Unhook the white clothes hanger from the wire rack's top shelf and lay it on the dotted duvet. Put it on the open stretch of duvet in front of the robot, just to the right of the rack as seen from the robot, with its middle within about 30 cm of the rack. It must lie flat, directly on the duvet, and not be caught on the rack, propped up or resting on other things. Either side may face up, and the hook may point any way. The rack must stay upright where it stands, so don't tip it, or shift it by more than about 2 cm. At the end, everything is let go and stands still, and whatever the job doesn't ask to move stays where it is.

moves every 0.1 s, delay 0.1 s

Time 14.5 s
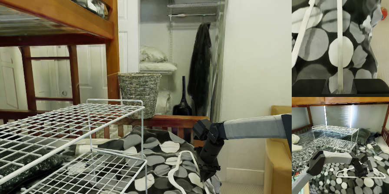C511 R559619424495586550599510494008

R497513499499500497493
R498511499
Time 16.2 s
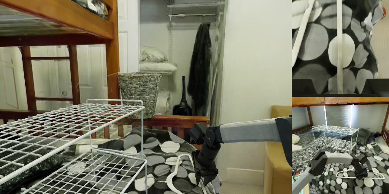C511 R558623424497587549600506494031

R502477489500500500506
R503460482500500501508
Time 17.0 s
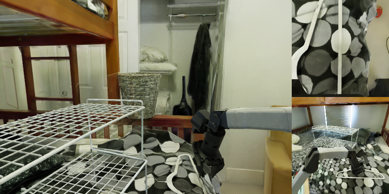C511 R559608415499588547600504495043

R502482498502501503500
R502482498503501503500
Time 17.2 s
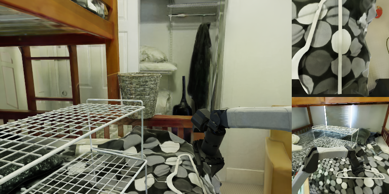C511 R559607415499588547600504495043

R501481498503501503500
R501482498503501503500
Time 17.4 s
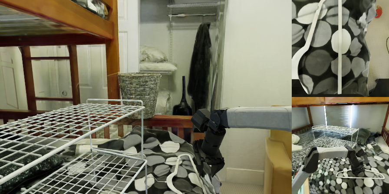C511 R559607415499588547600504495043

R501487498
R502496498
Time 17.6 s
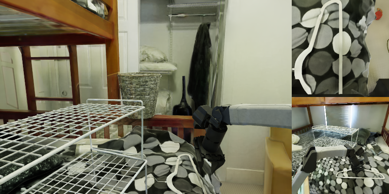C511 R559603415497587550600506495043

R502505498
R501508499
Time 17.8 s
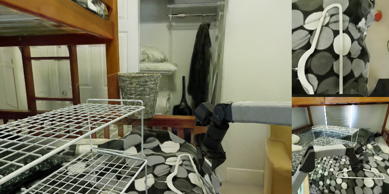C511 R559601414497586550600507494043

R500505500
R500503501
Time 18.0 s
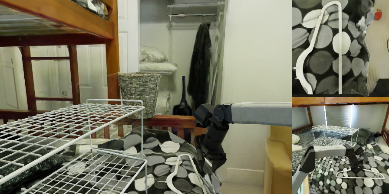C511 R559602414497587550600506494043

R500503501
R500503500
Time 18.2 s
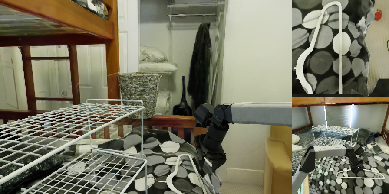C511 R559602414497587550600507494043

R500503500
R500503500
R500503500
R500503500
R500503500
R500503500
R500503500
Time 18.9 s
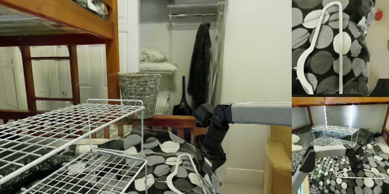C511 R559602414497587550600507495043

R500503500
R500503500
R500503500
R500503500
R500503500
R500502500
R500502500
R500502500
R500502500
hold
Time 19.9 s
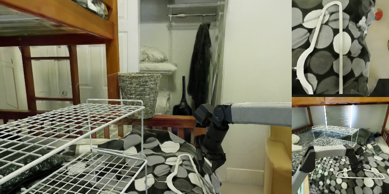C511 R559602414497587550600507495043

hold
hold
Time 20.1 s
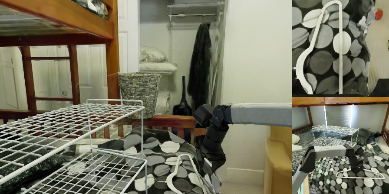C511 R559603414497587549600507495043

hold
hold
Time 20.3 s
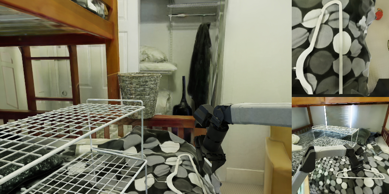C511 R559603414497587549600507495043

done
